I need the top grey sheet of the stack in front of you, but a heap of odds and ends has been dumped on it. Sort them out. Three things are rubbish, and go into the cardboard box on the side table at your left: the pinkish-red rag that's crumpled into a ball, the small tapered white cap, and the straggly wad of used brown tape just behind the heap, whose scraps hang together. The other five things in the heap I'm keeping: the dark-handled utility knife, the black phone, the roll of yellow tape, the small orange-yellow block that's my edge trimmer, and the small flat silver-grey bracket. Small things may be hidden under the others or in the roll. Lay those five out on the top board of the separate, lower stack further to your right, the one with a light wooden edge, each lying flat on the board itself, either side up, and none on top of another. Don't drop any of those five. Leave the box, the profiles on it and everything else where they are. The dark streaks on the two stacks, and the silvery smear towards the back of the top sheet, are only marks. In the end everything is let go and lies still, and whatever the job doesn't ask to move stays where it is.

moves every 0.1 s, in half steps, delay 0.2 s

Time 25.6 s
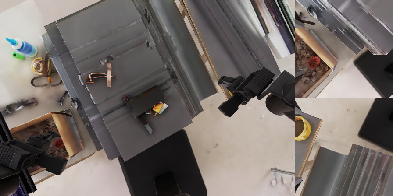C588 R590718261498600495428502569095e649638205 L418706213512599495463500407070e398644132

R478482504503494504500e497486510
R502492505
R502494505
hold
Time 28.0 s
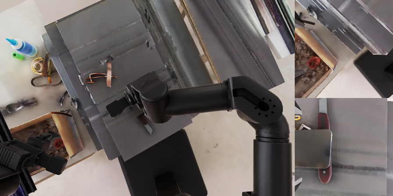C588 R501719251501598480449518584095e575637246 L418706213512599495463500407070e398644132

R500498504
hold
hold
hold
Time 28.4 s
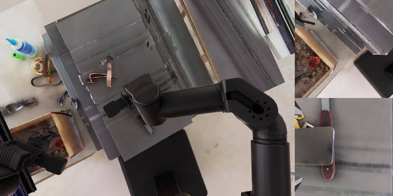C588 R502718252505598483450517585095e571634245 L418706213512599495463500407070e398644132

hold
R501512498
R502524496
R504532493
R504532493
R503532495
R503532495
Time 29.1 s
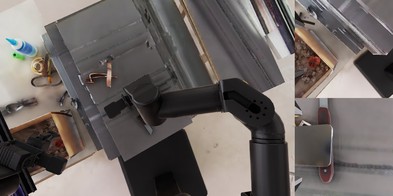C588 R502722251505599484450517585095e571636245 L418706213512599495463500407070e398644132

R503528495
R500516496500500500462
R501506498500500500462
R500502500500500500472
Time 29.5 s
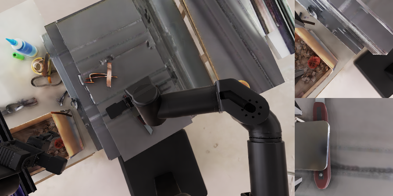C588 R502728250505598483450517585091e571640245 L418706213512599495463500407070e398644132

R500500500500500500485
R500500500500500500485
R500500500500500500485
R500482500
R500464500
R504440504504502502490
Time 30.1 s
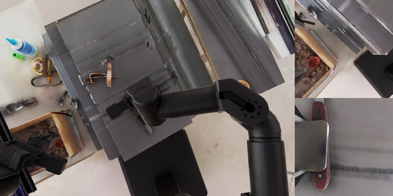C588 R502728250505598483450517585073e571640245 L418706213512599495463500407070e398644132

R513428506505504503490
R527428509510506503490
R541436512513510504490
R528462507509506504490
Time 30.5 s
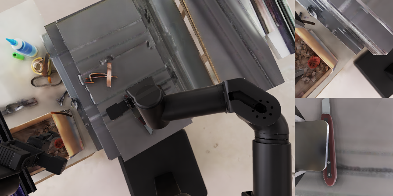C588 R505717250505599485452515586073e574634245 L418706213512599495463500407070e398644132

R507484504
hold
hold
hold
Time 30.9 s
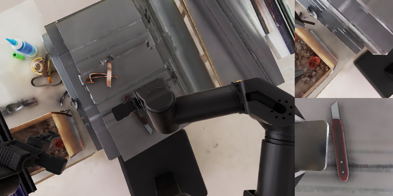C588 R509711252502599490455510589073e580631246 L418706213512599495463500407070e398644132

R498498504e502500501
R498502513497502505490e511506501
R498508526496504512490e524516501
R506514541497506514490e538524499
R512518553496508518490e548532497
R521524564495510520490e559536494
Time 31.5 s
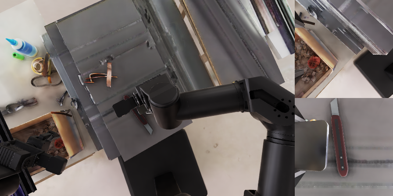C588 R508712255497599489455508589073e584632246 L418706213512599495463500407070e398644132

R539530578496510521490e571540488
R560534586498510521490e578542483
R584540591501512521490e586542476
R611546591504514515490e588540468
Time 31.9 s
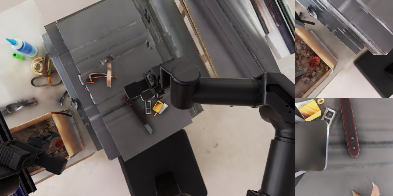C588 R513716269481597487457504590073e596639244 L418706213512599495463500407070e398644132

R636552586506512510490e589536460
R661554576506510505490e590530454
R687556560506510501490e589522446
R708554544507510495490e589514439
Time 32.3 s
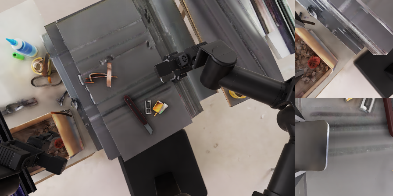C588 R535724287470595493463495593073e613646237 L418706213512599495463500407070e398644132

R723548524507506490490e583506437
R726540504505504485490e577496436
R729532485503502481490e570488437
R720520467501500480490e563482437
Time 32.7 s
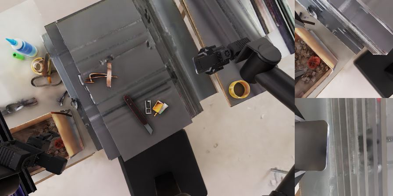C588 R576734295473596500465491593073e630649226 L418706213512599495463500407070e398644132

R713510454499500479490e555476440
R695500446497498479490e545474446
R672490443496496478490e537472454
R644486445496496482490e529474461
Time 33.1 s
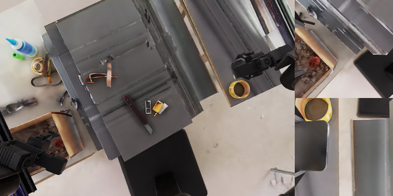C588 R619737288487599500462495592073e642645214 L418706213512599495463500407070e398644132

R615484453496498487490e521478468
R588486463496500489490e514482476
R551490479497500492490e509490487
R521496490e504496493
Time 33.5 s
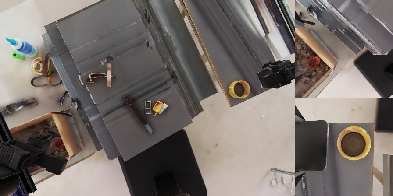C588 R646734278498600497459502591073e647640207 L418706213512599495463500407070e398644132

R505500498
R504500497
hold
hold
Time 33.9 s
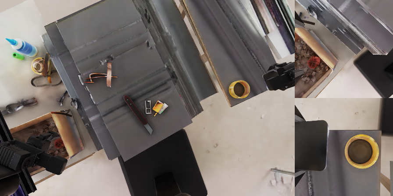C588 R650733276501600496459504591073e648640205 L418706213512599495463500407070e398644132

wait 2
R499518502e496508507
R498566504501504503490e485530521
R497620501503506504490e470556538
R497644492502504501490e459570542
R500628487501502498490e457566537
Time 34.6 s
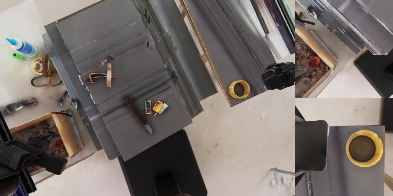C588 R650741278500600499461501592073e646643208 L418706213512599495463500407070e398644132

R502584487e468546524
R504536491e486520511
R501510498
R500502500
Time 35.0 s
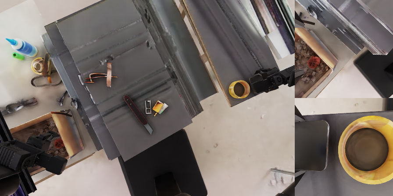C588 R650762276500600500462500592073e640654214 L418706213512599495463500407070e398644132

hold
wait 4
R500504500
R500506500
R498508499
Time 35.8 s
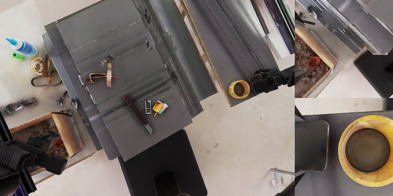C588 R650763276500600500462500592073e639655214 L418706213512599495463500407070e398644132

R501510498
R501512498
R502510496
R500510496
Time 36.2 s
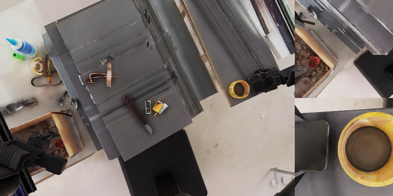C588 R650764276500600500462500592073e638656215 L418706213512599495463500407070e398644132

R499510497
R499510497
R499510497
R502510496
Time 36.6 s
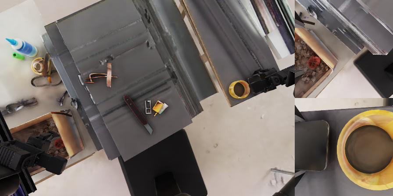C588 R650766276500600500462500592073e637657216 L418706213512599495463500407070e398644132

R502510496
R500500500
R500500500
hold
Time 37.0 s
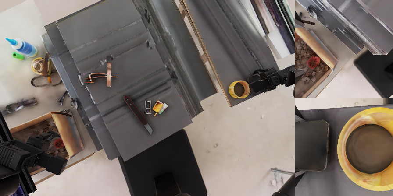C588 R651767277500600500462500593074e636658216 L418706213512599495463500407070e398644132

hold
R501500498500500500515
R501500498500500500515
R501500498500500500512
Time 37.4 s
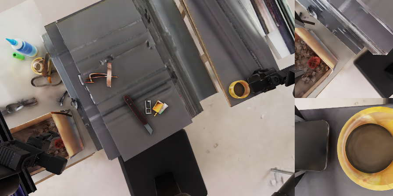C588 R650767277500600500462500593074e636658216 L418706213512599495463500407070e398644132

hold
hold
hold
hold
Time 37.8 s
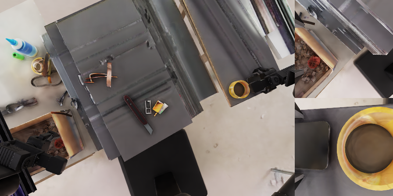C588 R650767277500600500462500593087e636657216 L418706213512599495463500407070e398644132

R500476500
R500450500
R502416505502500501464
R499398506502500501464
R498390508504500502474
R496390507504500502492
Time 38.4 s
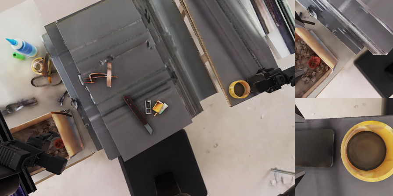C588 R651756276500600499462501593069e642650212 L418706213512599495463500407070e398644132

R496390504
R495390506
R474398503502492501500
R451404500502482501500
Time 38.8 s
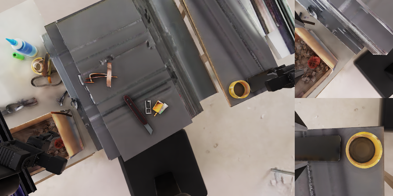C588 R651734276500600499462501593052e649638204 L418706213512599495463500407070e398644132

R430416496504476502500
R425422494504474502500
R453454495502484501500
R483484503502494501500
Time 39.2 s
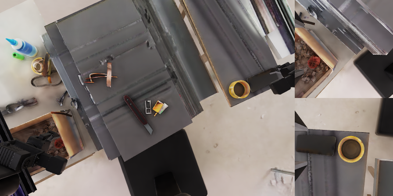C588 R641716274500600499451501587052e652632198 L418706213512599495463500407070e398644132

hold
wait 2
L507502504e501502503
L526510520502500496500e503510517
L556520539503502490500e504522540
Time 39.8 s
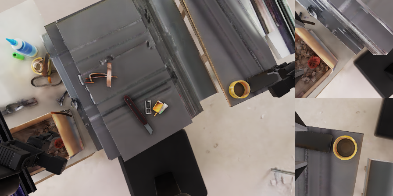C588 R637712274500600500447500585052e652631196 L418706213512599495463500407070e398644132

L588526557502504487500e509530563
L614528571502506487500e516536584
L638528578502510487500e526536600
L656526581502512487500e537532614
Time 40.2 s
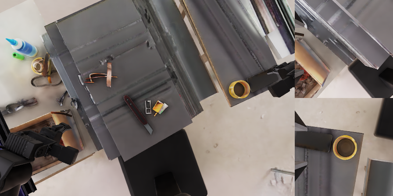C588 R637712274500600500447500585052e652631196 L431710221518598496463503407070e400649142

L673522575502514492500e548526623
L682516564502516496500e562516627
L686514553503518499500e575506627
L682512539504518504500e587496622
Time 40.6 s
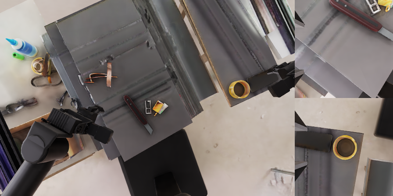C588 R637712274500600500447500585052e652631196 L463715237525597495457507410070e408655164

L671510525506518510500e593486614
L657508513508518515500e599478601
L636508505510518516500e600472586
L617510498512516517500e595470570
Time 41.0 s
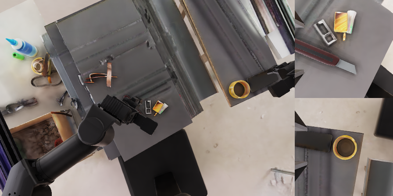C588 R637712274500600500447500585052e652631196 L498718244520598496447507416070e425654187

L591510496512514517500e585470554
L572508494511512514500e572474540
L548506497510508512500e554480527
L528504498505506507500e533488514
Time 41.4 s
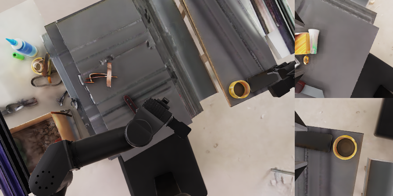C588 R637712274500600500447500585052e652631196 L520720243509600502438507422070e443649201

L511500501e513494506
hold
hold
hold
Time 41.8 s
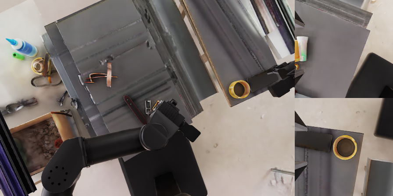C588 R637712274500600500447500585052e652631196 L526721243505600505435507424070e449647204

hold
L499514502
L501524503502498501500
L501532498
L504532497
L503532499498498499500
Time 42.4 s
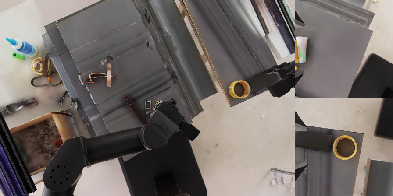C588 R637712274500600500447500585052e652631196 L525723244504600506435507424070e450648204

L504524497e502530492
L502514496500500500462e499524493
L503506495498500499462
L499502497498500499473
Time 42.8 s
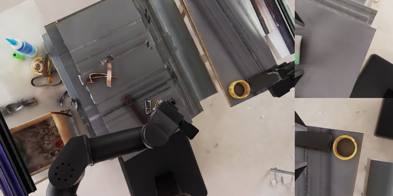C588 R637712274500600500447500585052e652631196 L526728244504600506436507423065e451652203

L499502497498500499485
L498500499498500499485
L498500499500500500485
L498482499
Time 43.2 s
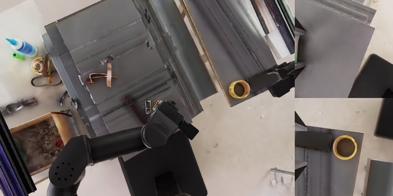C588 R637712274500600500447500585052e652631196 L526729244504600506436507424048e451653203

L501464498
L496440500500498500490
L487428498500494500490
L472430497500490500490
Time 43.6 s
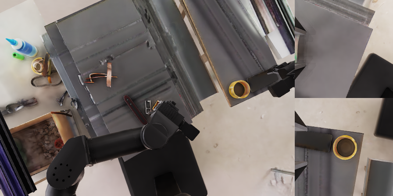C588 R637712274500600500447500585052e652631196 L526725243504600505436506423048e449651203

L459438493500486500490
L470464496502490501490e473492491
L491486500
hold
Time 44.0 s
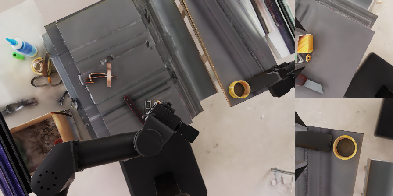C588 R637712274500600500447500585052e652631196 L520712242503600505443506418048e445646202

hold
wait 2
L495500502499496497490e493502496
L479504507496486491490e477508488
L455510518493472483490e454516475
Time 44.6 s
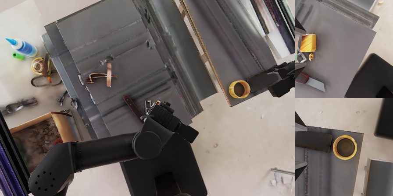C588 R637712274500600500447500585052e652631196 L519712242503600505443506418048e443646201

L429516525491458478490e436524459
L401520529489446472490e420528442
L372526528490436470490e408528425
L343532522491426473490e405526408
